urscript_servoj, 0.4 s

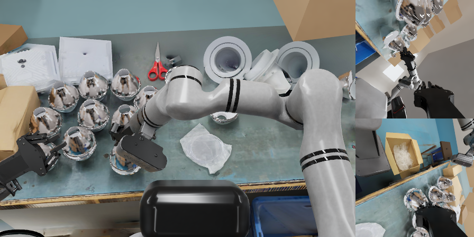R joints 97 89 -134 -77 -91 -62 100, 334 150 133, 16 49 -86, 27 82 51, 5. L joints 9 -93 61 75 36 102 -234, 259 249 273, 42 -88 24, 60 46 65, 16. Camera -82 12 879, 55 -1 -84, -2 -100 0
servoj([1.6903, 1.5605, -2.3321, -1.3520, -1.5837, -1.0872, 1.7482]) # right
rq_move(236) # right
servoj([0.1584, -1.6183, 1.0602, 1.3056, 0.6220, 1.7756, -4.0804]) # left
rq_move(193) # left

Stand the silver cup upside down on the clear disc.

servoj([1.6636, 1.5987, -2.3608, -1.3404, -1.6180, -1.0496, 1.7433]) # right
rq_move(255) # right
rq_move(190) # left
